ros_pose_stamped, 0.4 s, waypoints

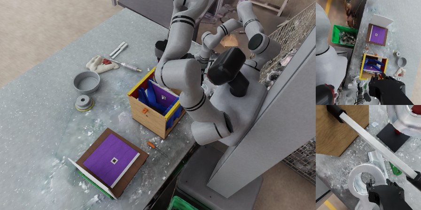R 246 -276 56, 0 1 -100, 63 -78 -1, 62. L 262 99 482, 18 -3 -98, 97 17 17, 25. Camera -27 595 1090, 31 -46 -83, -83 -56 0
right_pose: {position: {x: 0.2458, y: -0.2763, z: 0.0562}, orientation: {x: -0.942, y: -0.334, z: 0.000, w: 0.004}}
right_gripper: {position: 0.0625}
left_pose: {position: {x: 0.2622, y: 0.0987, z: 0.4818}, orientation: {x: 0.641, y: 0.762, z: 0.047, w: 0.078}}
left_gripper: {position: 0.0250}

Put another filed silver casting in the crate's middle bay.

right_pose: {position: {x: 0.2464, y: -0.2803, z: 0.0476}, orientation: {x: -0.943, y: -0.333, z: 0.002, w: 0.000}}
right_gripper: {position: 0.0629}
left_pose: {position: {x: 0.2623, y: 0.0984, z: 0.4819}, orientation: {x: 0.641, y: 0.762, z: 0.047, w: 0.079}}
left_gripper: {position: 0.0262}
